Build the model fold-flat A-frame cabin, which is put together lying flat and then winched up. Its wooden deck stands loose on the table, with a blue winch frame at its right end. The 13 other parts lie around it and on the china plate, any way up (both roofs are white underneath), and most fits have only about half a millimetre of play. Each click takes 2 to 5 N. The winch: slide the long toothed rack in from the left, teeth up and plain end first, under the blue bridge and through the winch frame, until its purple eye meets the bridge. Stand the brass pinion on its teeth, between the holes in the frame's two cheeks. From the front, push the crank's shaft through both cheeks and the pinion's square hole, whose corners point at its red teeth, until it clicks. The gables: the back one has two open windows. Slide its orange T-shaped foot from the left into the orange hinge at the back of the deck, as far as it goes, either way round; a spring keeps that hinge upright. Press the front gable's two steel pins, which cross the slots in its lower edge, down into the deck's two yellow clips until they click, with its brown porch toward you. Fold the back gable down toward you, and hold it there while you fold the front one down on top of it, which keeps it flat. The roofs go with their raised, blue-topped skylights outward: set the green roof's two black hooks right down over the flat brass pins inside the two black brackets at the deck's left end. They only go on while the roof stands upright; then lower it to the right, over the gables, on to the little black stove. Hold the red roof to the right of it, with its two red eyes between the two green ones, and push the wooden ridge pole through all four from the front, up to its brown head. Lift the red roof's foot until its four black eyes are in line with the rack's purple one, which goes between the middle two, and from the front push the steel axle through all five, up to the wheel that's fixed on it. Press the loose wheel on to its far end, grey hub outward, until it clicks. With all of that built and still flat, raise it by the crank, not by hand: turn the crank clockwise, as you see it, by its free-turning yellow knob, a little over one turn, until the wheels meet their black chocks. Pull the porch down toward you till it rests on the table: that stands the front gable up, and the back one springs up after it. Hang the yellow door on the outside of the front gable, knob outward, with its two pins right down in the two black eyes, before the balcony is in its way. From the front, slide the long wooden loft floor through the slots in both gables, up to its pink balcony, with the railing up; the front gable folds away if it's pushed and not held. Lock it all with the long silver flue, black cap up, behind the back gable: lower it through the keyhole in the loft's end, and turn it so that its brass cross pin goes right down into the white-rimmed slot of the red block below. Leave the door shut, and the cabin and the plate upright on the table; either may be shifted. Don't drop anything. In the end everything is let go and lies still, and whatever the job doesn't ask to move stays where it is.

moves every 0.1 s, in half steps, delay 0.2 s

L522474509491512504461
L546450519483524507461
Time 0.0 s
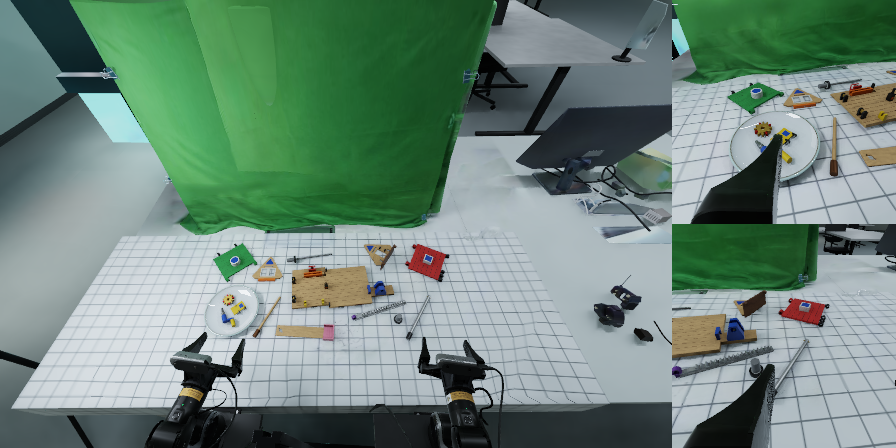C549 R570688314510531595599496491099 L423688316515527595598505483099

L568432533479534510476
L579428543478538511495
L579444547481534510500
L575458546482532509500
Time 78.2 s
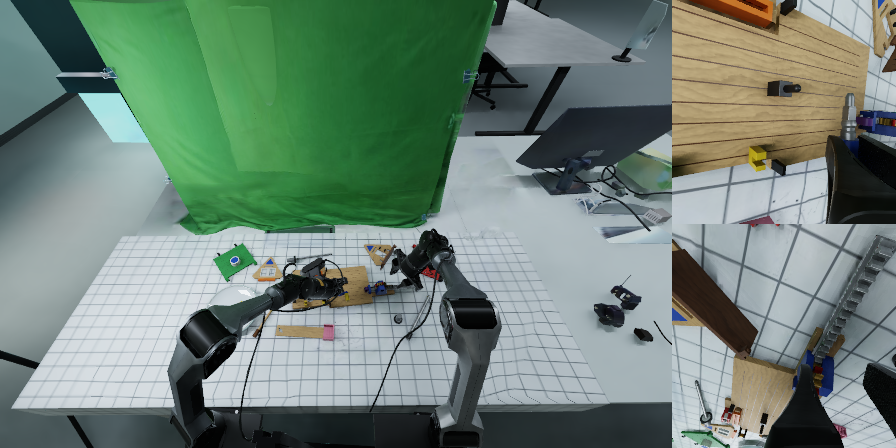C549 R548708369469595502536514408045 L502709361549580535582444514015

R502520496483522511500 L571488489506500485490
R502524496480526512500 L585488483506502483490
R503520495484518510500 L564486490506500488490
R498522495487516507500 L563488487505500487490
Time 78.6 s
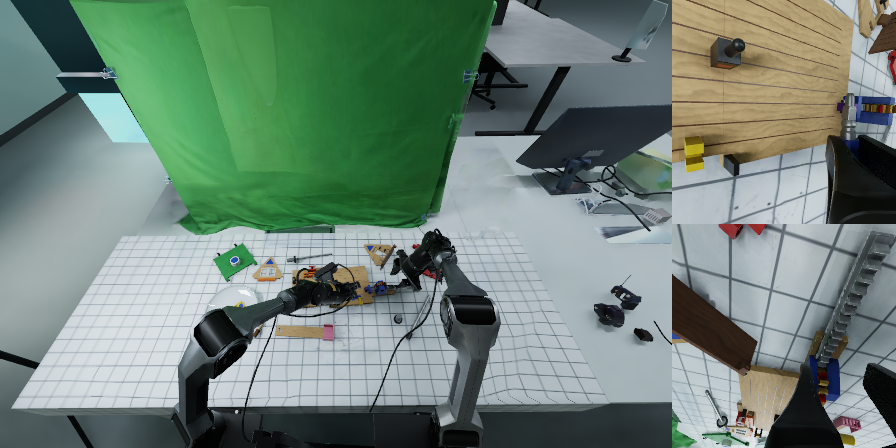C549 R548710370464593500525510404045 L513710358554577534579439512015

R497524494487514507500 L568488486506500485490
R497528494487514507500 L578490480506502483490
R498528495488512505500 L562488485505500487490
R497530494491508504500 L554486487505500487490
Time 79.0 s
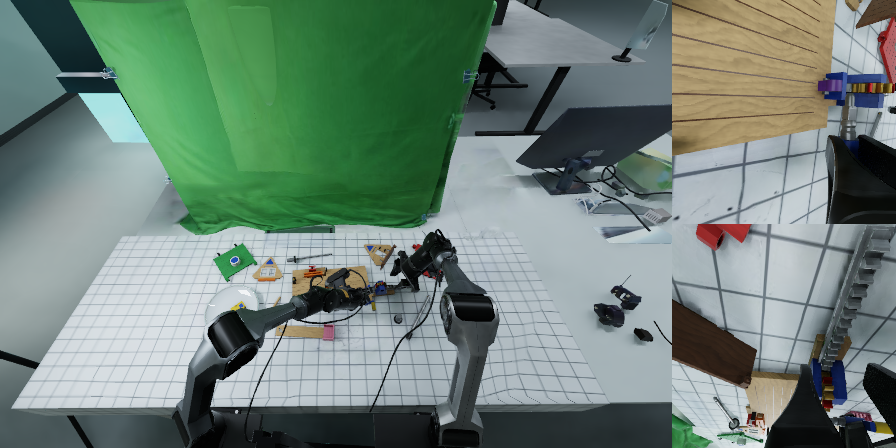C549 R548712370460592499517506402045 L523711354559574533576435511015

R495530493495506502500 L548486493504500488490
R495530493495504502500 L547486495506500489490
R493530492 L544486493506500489490
R490528493 L536486496506500489490
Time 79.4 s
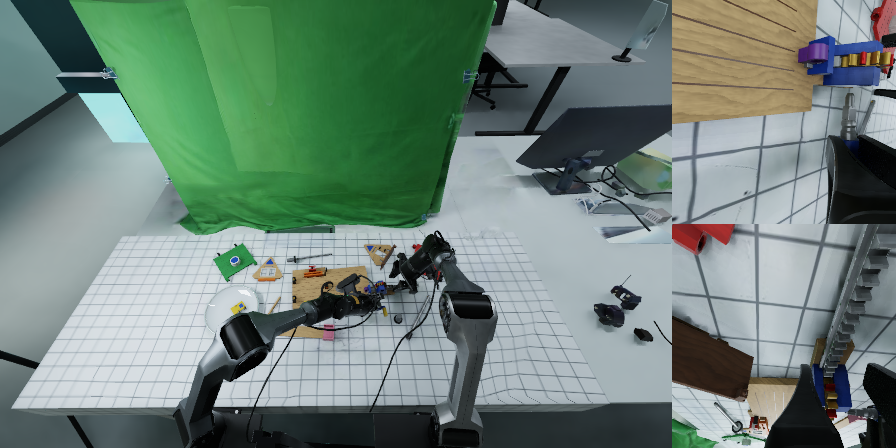C549 R547714369459591497514503401045 L531713350562572532573432510015

R493524492 L527484500505498491490
R494524490 L518484509505498494490
R492526489 L514486516505496494490
R492528489 L510488521507498495490
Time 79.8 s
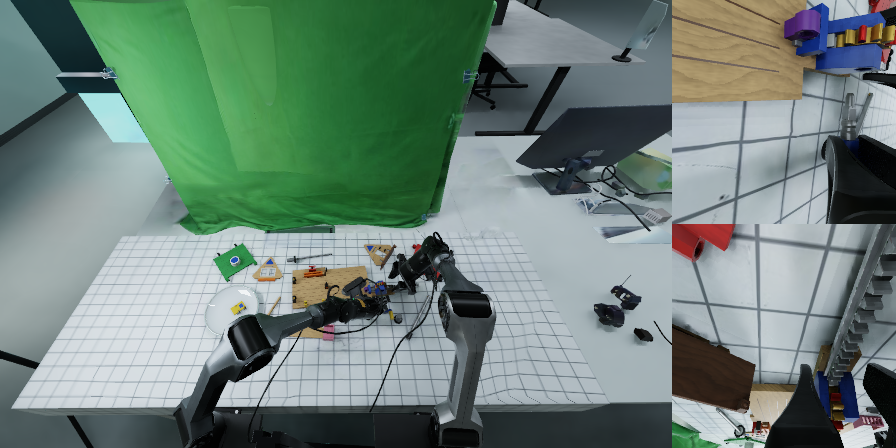C549 R547716370459591498512504401045 L536714348564570531571431510015

R491530491 L509490522506498497490
R491526491 L506488523506498497490
R494522490 L504486522505496496490
R497520489 L502484517505498496490
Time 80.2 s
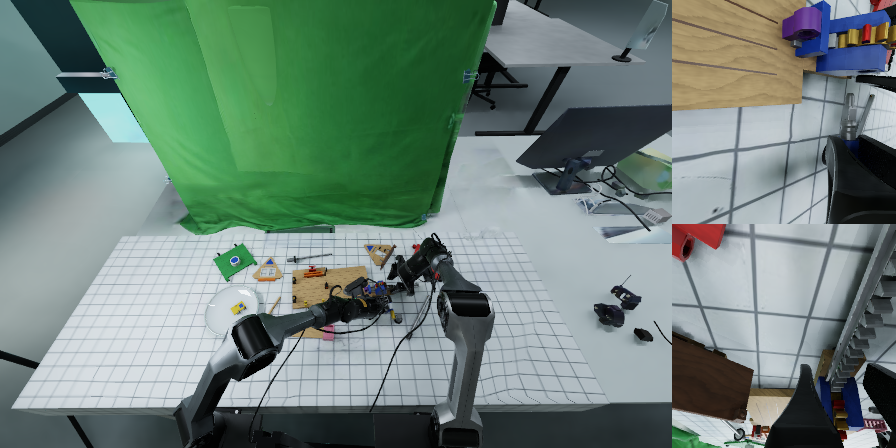C549 R546718370459591498512503401045 L537715349564570531571431509015

R497518489 L502482514505498496490
R497518489 L501482512506498497490
R497518489496500500482 L501482512505498496490
R497518489496500500482 L500484513505498496490
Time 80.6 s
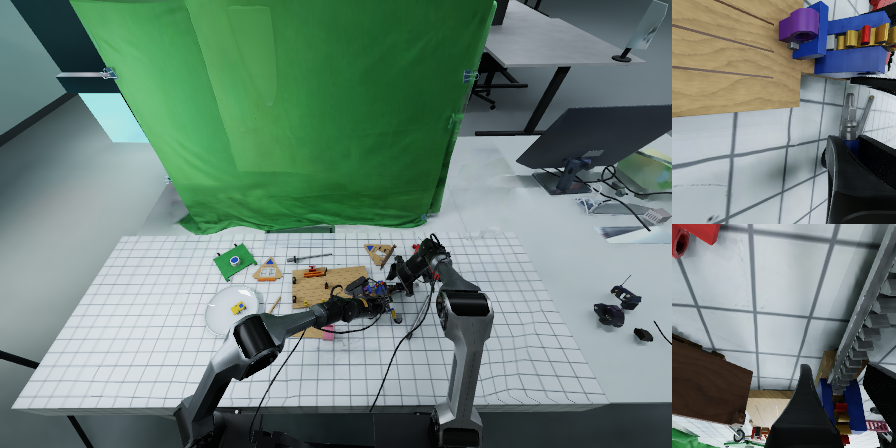C549 R545719370459591498512503401045 L538715350564570532571431509015

R498516490496498500492 L501484512505498496490
R500514496 L502486510
R500514496 L501488507
R500514496 L503490504
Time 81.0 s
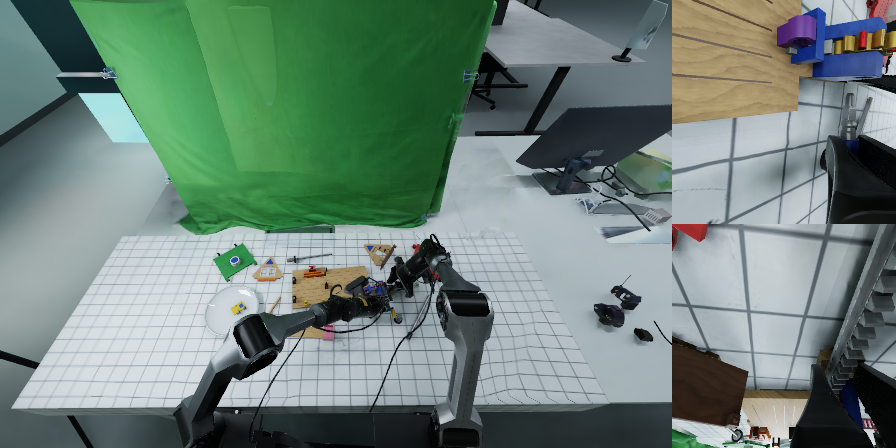C549 R545719369458591497512502401028 L538715351565569532571430508015

R500512496 L501492503
R500512496 L502492501
R500512496 L500494500
R500512496 L500496500
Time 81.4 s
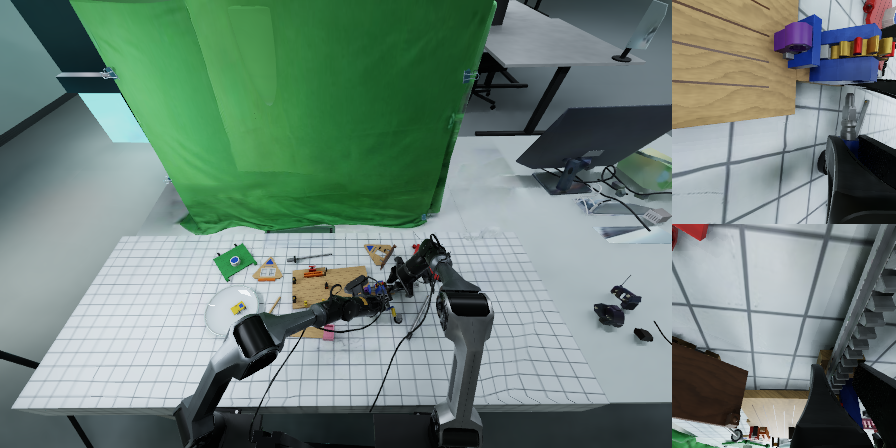C549 R545719369458591497512502401028 L538715351565569533570429509015

R500512496
R500512496
R500512496
R500512496
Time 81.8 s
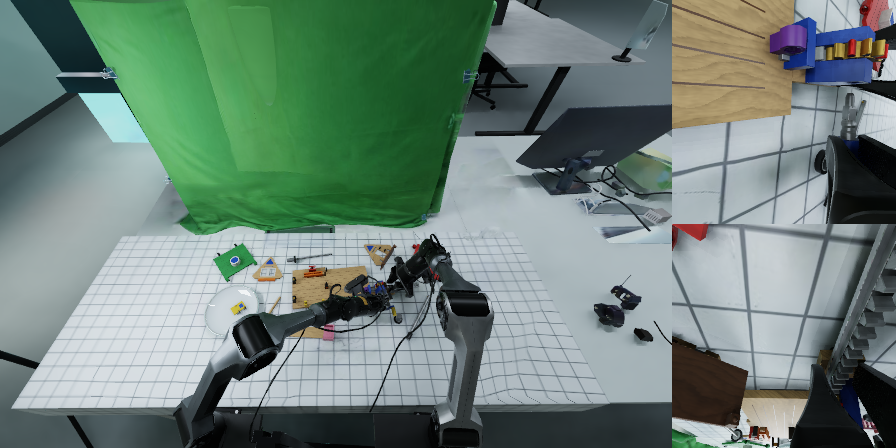C549 R545719369458591497512502401028 L538714351565568533570429508015

R500512496
R500512496
R500512496
R500512496
R500512496
R500512496
R500512496
R500512496
R500512496
R500512496 L501500503501500498490
R500512496 L500500504502500496490
R500512496 L499500506503498495490
R500512496 L497504510503496495490
R500512496 L496504507
R500512496 L498504504
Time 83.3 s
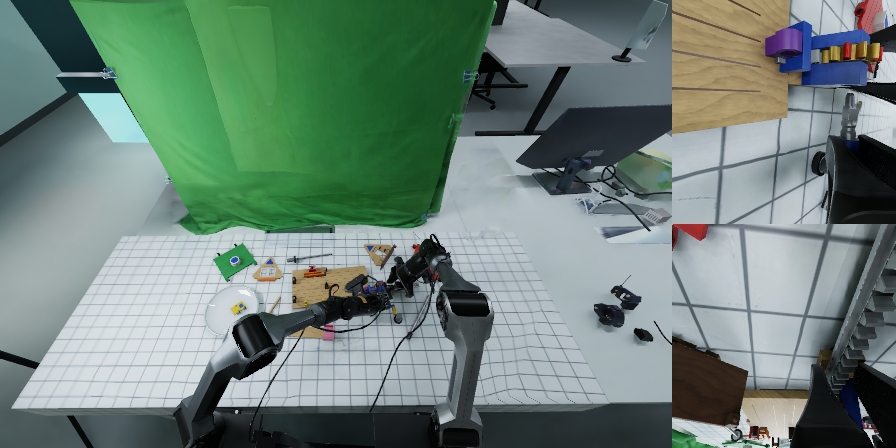C549 R545719369458591497512502401028 L538713352567566535568427508015

R500512496 L497504501
R500512496 L498506499
R500512496 L498506499
R500512496 L498506499
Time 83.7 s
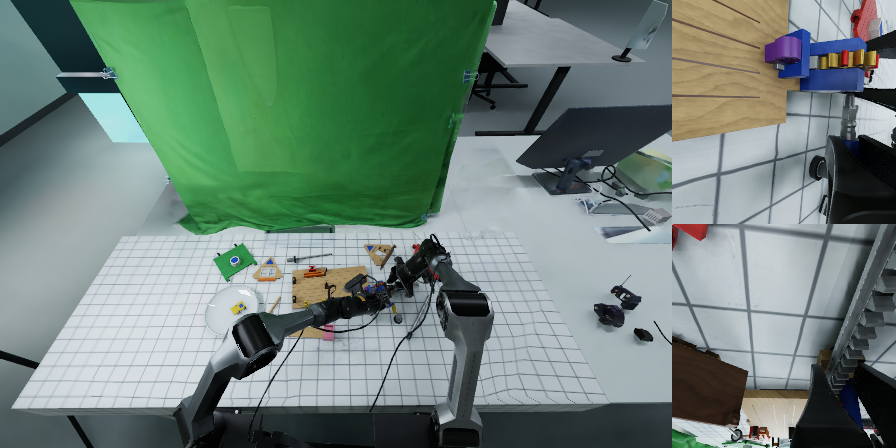C549 R545719369458591497512502401028 L538713353567564536567426508015

R500512496 L498504499
R500512496 L498504499
R500512496 L498504499
R500512496
R500512496
R500512496
R500512496
R500512496 L502502496
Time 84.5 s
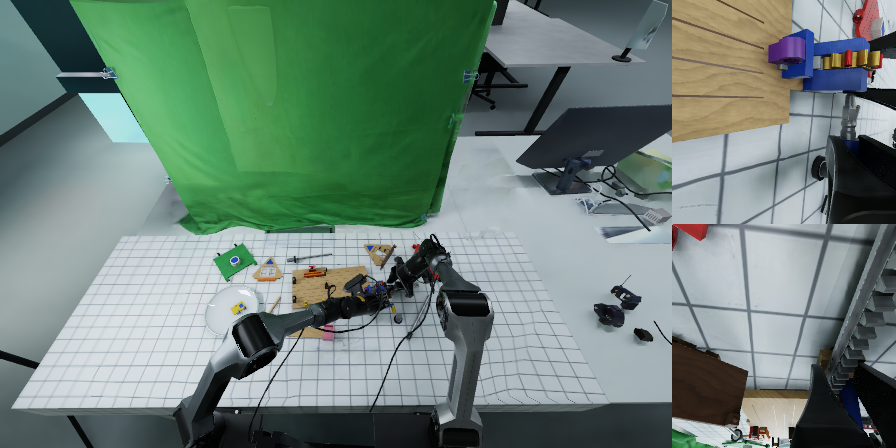C549 R545719369458591497512502401028 L538713353567565536567426508015

R500512496 L505504496
R500512496 L505504496
R500512496 L502504496
R500512496
R500512496
R500512496
R500512496
R500512496
R500512496
R500512496
